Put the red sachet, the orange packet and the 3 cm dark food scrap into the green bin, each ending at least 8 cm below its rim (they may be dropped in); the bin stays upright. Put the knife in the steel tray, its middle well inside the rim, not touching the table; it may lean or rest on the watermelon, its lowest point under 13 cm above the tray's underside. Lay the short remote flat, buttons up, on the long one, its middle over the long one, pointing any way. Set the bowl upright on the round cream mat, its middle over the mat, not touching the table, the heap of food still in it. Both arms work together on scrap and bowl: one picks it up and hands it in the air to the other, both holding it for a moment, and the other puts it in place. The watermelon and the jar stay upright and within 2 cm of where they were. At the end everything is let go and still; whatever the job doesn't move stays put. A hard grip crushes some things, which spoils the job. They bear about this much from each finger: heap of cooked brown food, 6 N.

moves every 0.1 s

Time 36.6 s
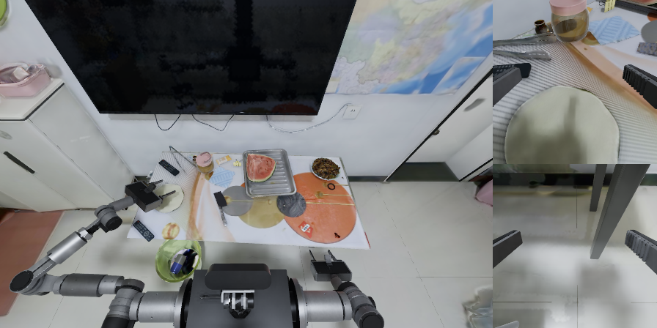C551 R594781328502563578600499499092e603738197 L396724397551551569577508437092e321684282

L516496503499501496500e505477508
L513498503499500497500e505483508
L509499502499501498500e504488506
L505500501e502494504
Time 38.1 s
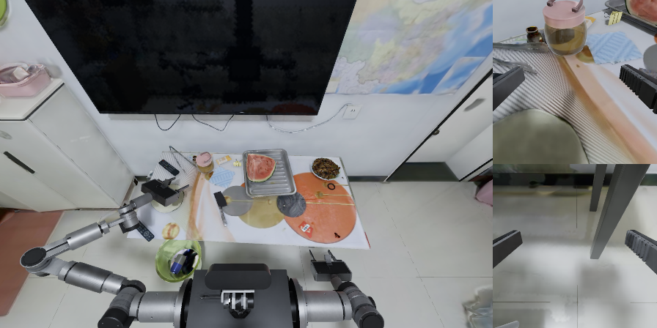C551 R594781328502563578600499499092e603738197 L414726405541551575587502451086e331674300

L578509531503480498495e562500592
L583508530504480497500e582494594
L577510525503483498494e593491578
L564512523501484500495
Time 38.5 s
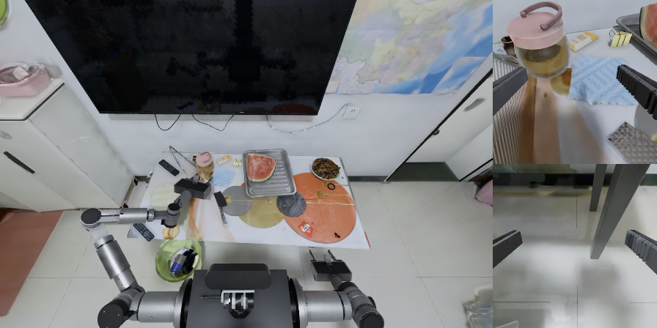C551 R594781328502563578600499499092e603738197 L443729417520548586597501477080e363672331

L558510523500484499495
L559510522500484499500
L548512527501485500500
L538514531502486500500
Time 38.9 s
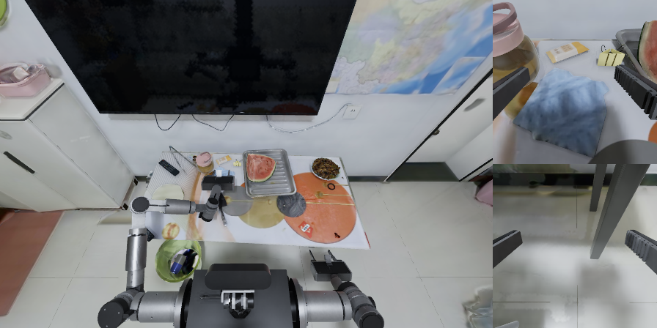C551 R594781328502563578600499499092e603738197 L465733429500546589600499501077e400673342

L519519540503488500500
L504520547503490500500
L496522544503492500500
L495521539503493501500
